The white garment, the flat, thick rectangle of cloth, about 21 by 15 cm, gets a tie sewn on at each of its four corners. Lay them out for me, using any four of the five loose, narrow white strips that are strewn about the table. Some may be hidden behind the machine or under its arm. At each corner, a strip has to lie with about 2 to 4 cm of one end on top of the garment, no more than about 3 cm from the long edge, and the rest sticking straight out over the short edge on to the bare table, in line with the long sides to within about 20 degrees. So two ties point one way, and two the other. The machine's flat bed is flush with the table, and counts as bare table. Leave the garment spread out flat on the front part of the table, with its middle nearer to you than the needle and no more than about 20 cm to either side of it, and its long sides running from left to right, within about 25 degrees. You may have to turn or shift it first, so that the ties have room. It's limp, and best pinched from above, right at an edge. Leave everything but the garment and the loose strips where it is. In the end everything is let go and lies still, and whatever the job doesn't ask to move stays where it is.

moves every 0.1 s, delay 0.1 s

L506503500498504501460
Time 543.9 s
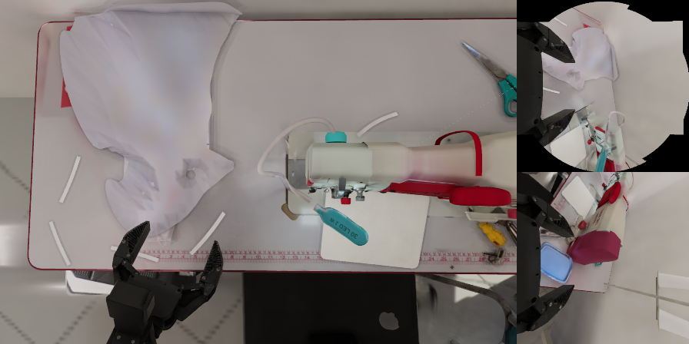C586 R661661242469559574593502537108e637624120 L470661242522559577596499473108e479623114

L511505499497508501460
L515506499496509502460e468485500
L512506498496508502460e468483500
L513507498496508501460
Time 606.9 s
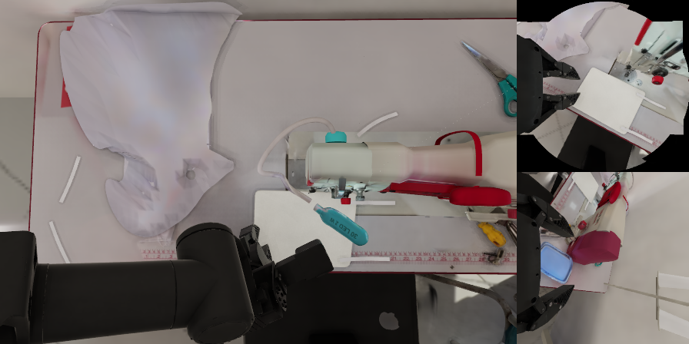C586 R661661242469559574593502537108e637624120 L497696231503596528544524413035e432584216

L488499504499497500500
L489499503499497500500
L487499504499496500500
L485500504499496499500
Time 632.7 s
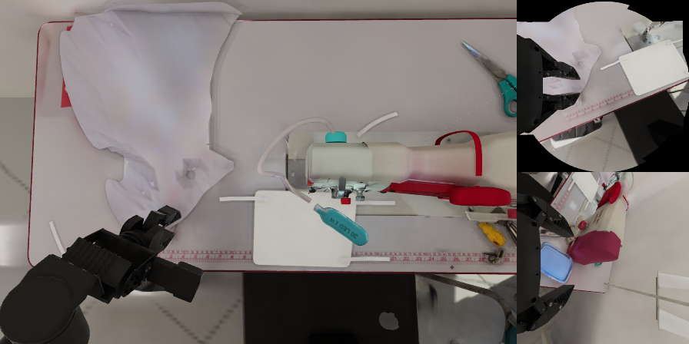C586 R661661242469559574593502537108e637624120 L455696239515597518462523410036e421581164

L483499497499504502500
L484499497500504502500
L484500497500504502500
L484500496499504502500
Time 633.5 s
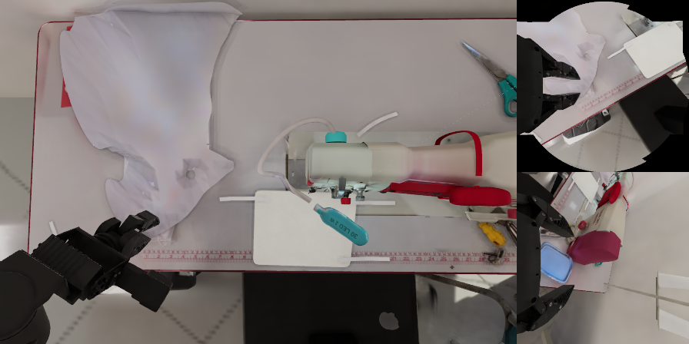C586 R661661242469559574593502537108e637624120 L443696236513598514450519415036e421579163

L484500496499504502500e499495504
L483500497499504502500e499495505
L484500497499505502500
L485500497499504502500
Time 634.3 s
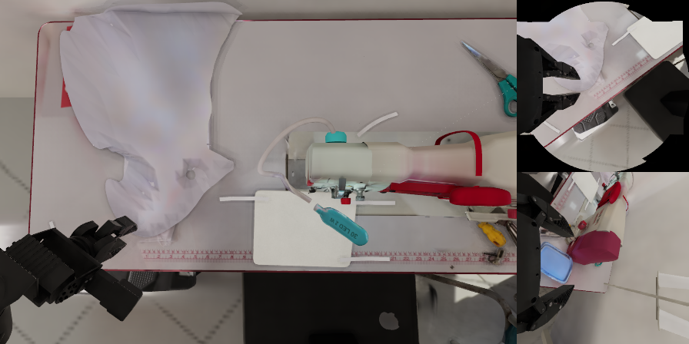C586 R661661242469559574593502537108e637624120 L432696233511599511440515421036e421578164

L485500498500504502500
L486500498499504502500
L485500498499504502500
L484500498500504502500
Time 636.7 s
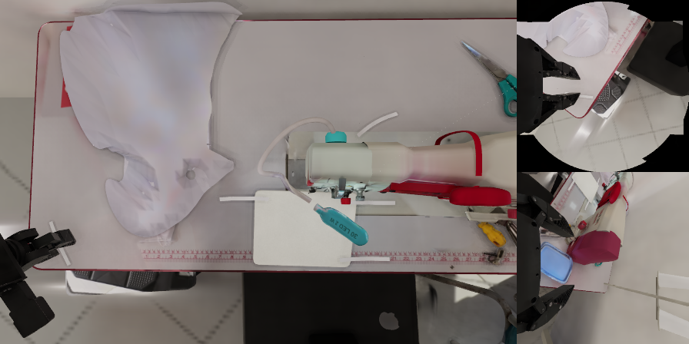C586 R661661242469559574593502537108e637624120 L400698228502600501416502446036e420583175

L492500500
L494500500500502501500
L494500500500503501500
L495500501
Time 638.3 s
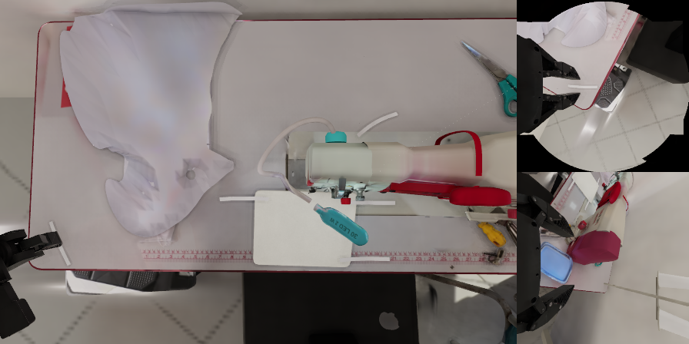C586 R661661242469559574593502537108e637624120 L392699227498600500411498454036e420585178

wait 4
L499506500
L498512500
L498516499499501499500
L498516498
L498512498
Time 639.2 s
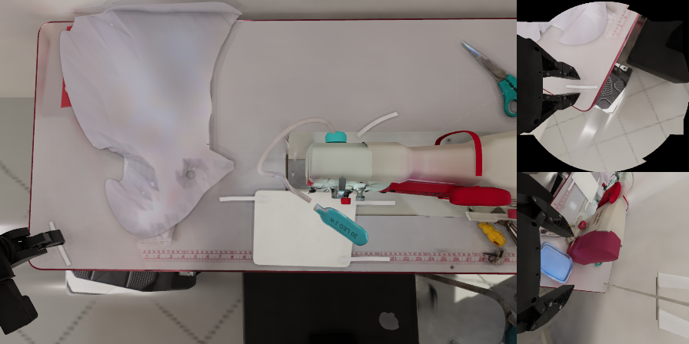C586 R661661242469559574593502537108e637624120 L392703228499600500411499455036e420586181

L499512497
L499513498
L500510498
L499504498500500500464
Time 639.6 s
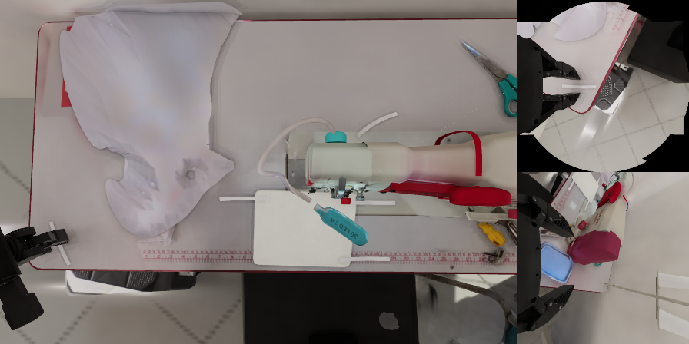C586 R661661242469559574593502537108e637624120 L392708228499600500411499455036e421588183

L499501499500500500464
L499501499500500500474
L499501499500500501492
L499501498500500501492
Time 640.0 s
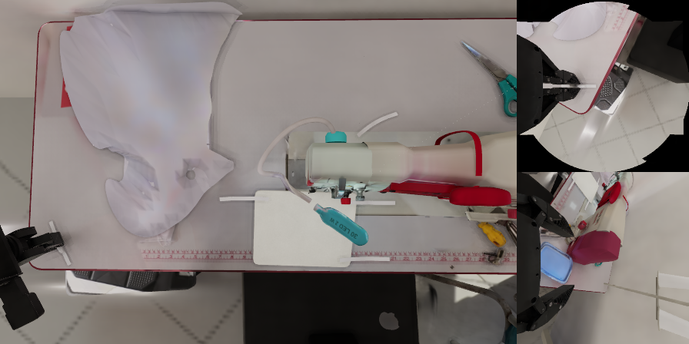C586 R661661242469559574593502537108e637624120 L392708228499600500411499455009e421588183

L501500499500500500492
L500494499
L500488500
L499484502
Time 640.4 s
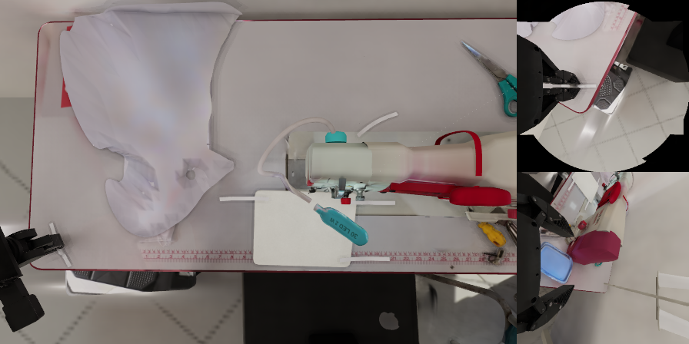C586 R661661242469559574593502537108e637624120 L392707227499600499411499455009e421588182

L500490503
L500490503
L500487502
L499484502
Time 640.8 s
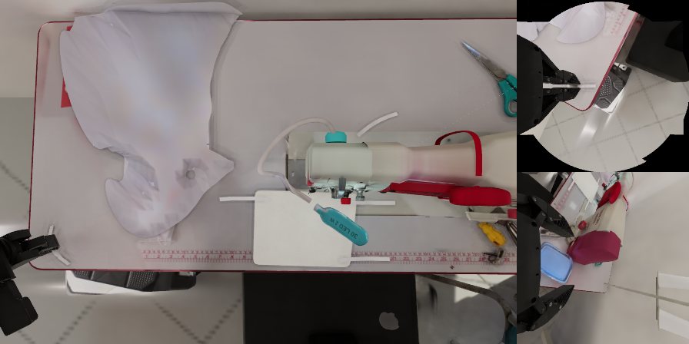C586 R661661242469559574593502537108e637624120 L392703227499600499411499455009e420586180

L499484502
L500484503
L500490503
L500496503
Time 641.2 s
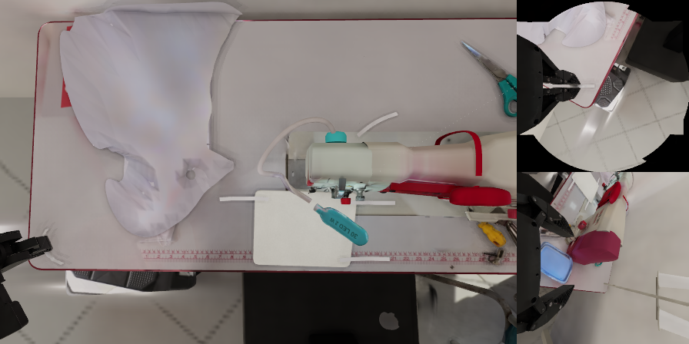C586 R661661242469559574593502537108e637624120 L391697227499600499411499455009e420584178

hold
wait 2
L506497501500498500492
L511495500500496500492
L513494500500495499492
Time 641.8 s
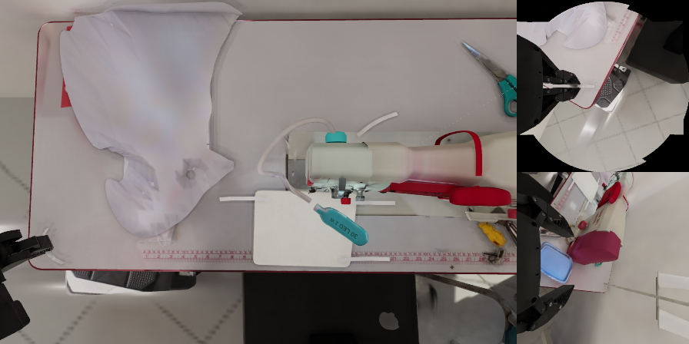C586 R661661242469559574593502537108e637624120 L393696227499600499412499453009e420583177

L512495500500495499492
L512496500500495500492
L513497500500496500492
L514497499500496500492
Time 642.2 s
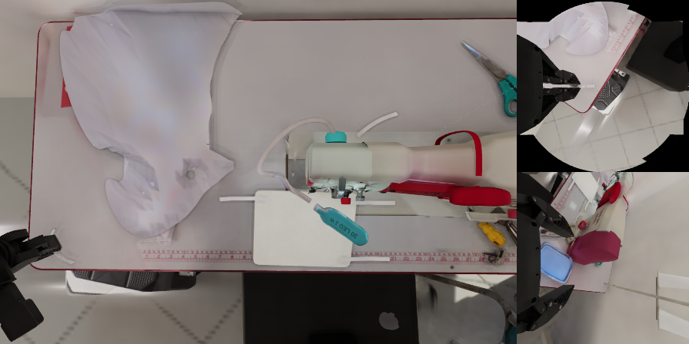C586 R661661242469559574593502537108e637624120 L398694227500600499415500447009e420582174

L514498499500496500492
L513498498500496499492
L514499498499496499492
L514499498499496500492
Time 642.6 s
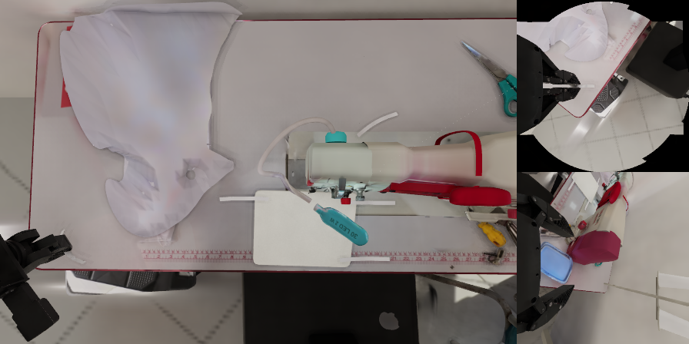C586 R661661242469559574593502537108e637624120 L404693227501600499419500442009e420580171

L515499498500496500492
L514499497500496500492
L514499497499496499492
L515500498499496499492
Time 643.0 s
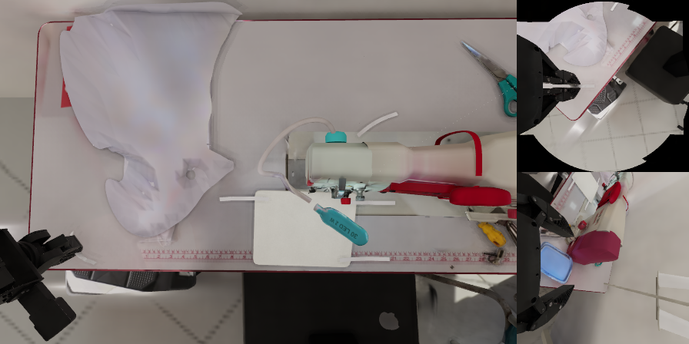C586 R661661242469559574593502537108e637624120 L410692227501600499422500437009e420579168

L514500498500496500492
L515500497500496500492
L515500497499496500492
L514500498499497499492e501493499
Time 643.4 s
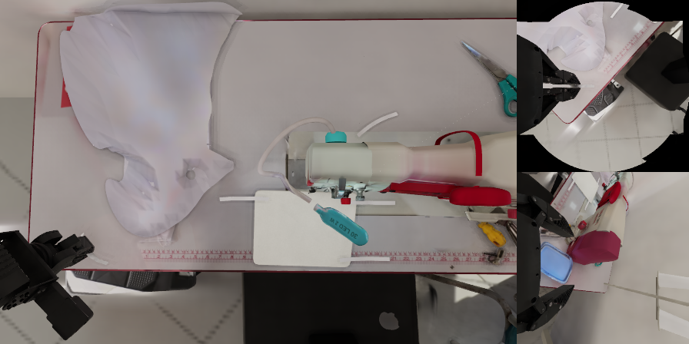C586 R661661242469559574593502537108e637624120 L416692226501600499426500432009e421578166

L514500498500497499492e501493499
L514500498499496500492
L515500498499496500492
L516500498499496499492
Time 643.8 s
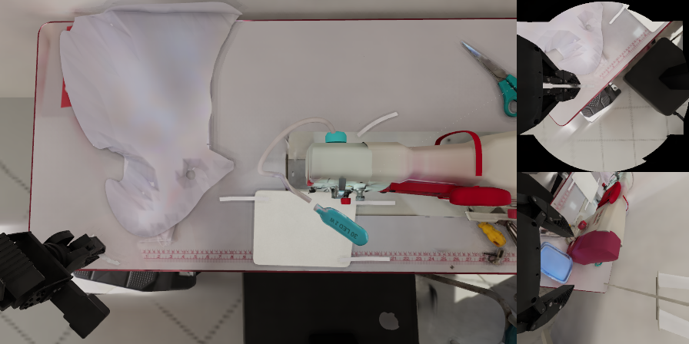C586 R661661242469559574593502537108e637624120 L421691226502600499430501428009e421576165

L514500497499496499492
L514500498499496500492
L515500498499496500492
L516500498500496499492
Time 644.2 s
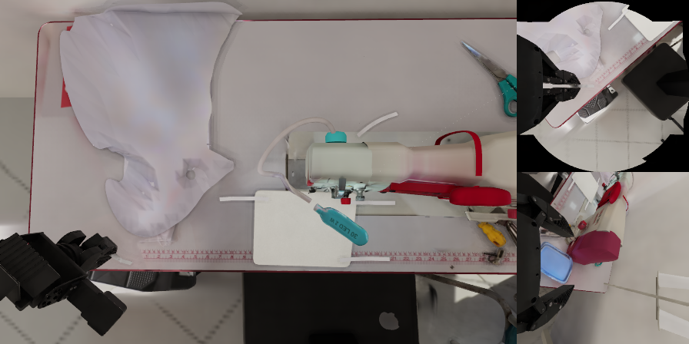C586 R661661242469559574593502537108e637624120 L427691226503600498435500424009e421575164

L515500497499496499492
L514500497499496500492
L515501498499497500492
L515501497499496499492
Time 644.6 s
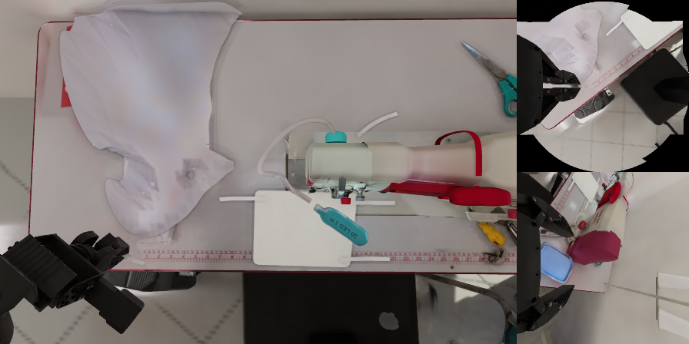C586 R661661242469559574593502537108e637624120 L433691225503600498439500421009e421575162

L515501498499496499492
L515500498499496500492
L515500498499496499492
L515500498499496499492
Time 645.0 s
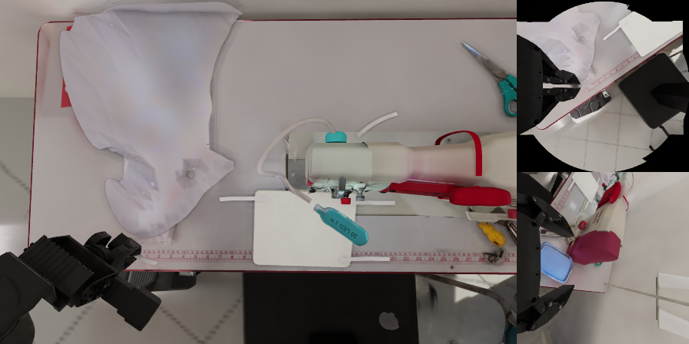C586 R661661242469559574593502537108e637624120 L439691225504600497444500417009e421575162

L514500498499496500492e500496503
L516500498499496499492e500496504
L516501498499496499492
L515501498499497499492
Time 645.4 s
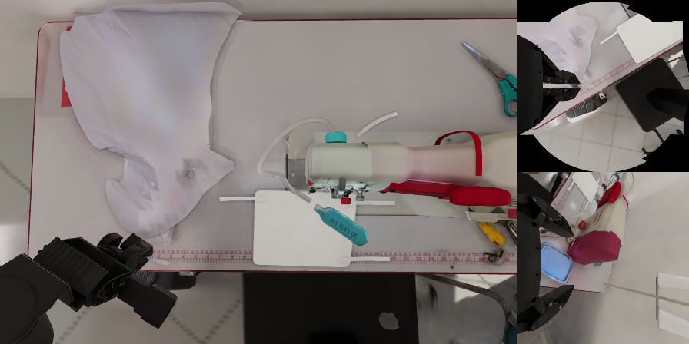C586 R661661242469559574593502537108e637624120 L444691224505600496449500414009e421574163

L515501498499497499492
L515501498499496499492
L517501498499496499492
L517501498499496499492
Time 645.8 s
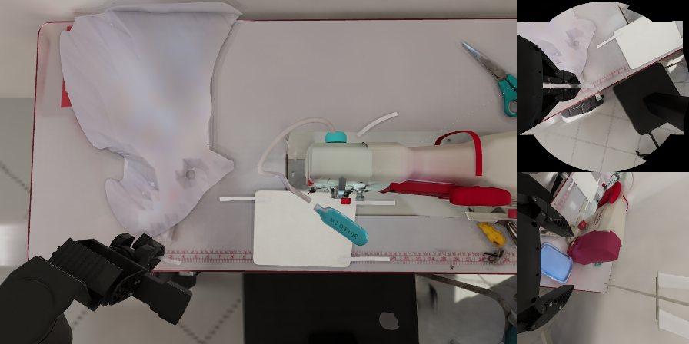C586 R661661242469559574593502537108e637624120 L450691224507600496454500411009e421574163

L516501498499496499492
L515501498499496499492
L516501499499496499492
L516501499499496499492
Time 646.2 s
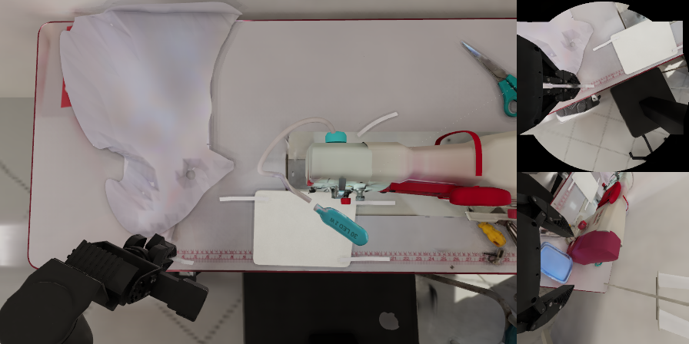C586 R661661242469559574593502537108e637624120 L456691224508600496460499408009e421575164

L517500498499496499492
L515500498499496499492
L516501499499496499492
L516501499499496499492
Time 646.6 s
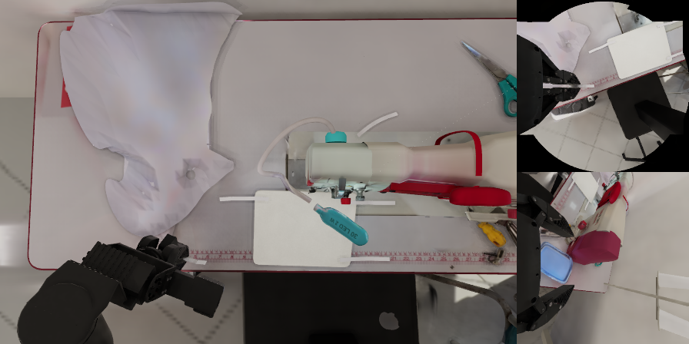C586 R661661242469559574593502537108e637624120 L462691223509599495466498406009e421577166

L517501498499496499492
L516501498499496499492
L516501499499496499492
L515501499500496499492
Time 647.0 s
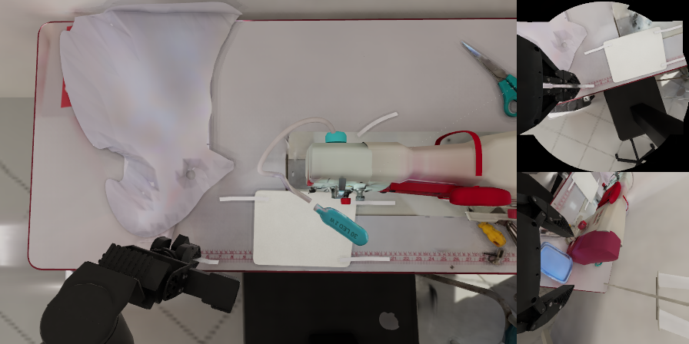C586 R661661242469559574593502537108e637624120 L468692223510599494472498404009e420579169

L516502499500496499492
L516502498499496499492
L517502498499496499492
L515501499499496499492
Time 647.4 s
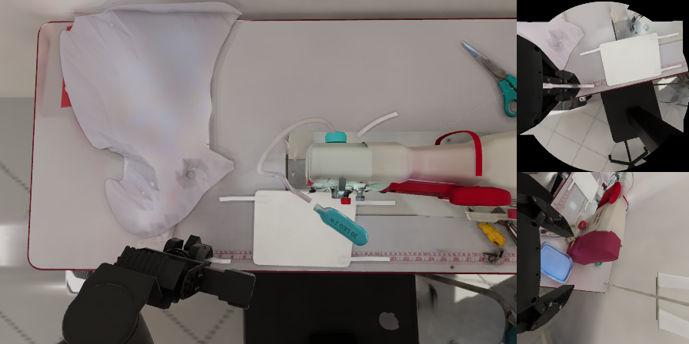C586 R661661242469559574593502537108e637624120 L473693222512599495478497403009e420582172

L516502499499496499492
L516502499500496499492
L517503498500496498492
L516503498499495499492
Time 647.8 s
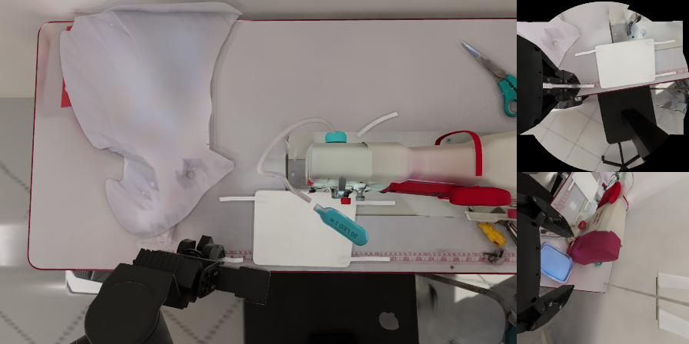C586 R661661242469559574593502537108e637624120 L479693222513599495484497401009e420585176

L514503498499495499492
L514505499500496499492
L511507499499496499492
L512507498499497499492
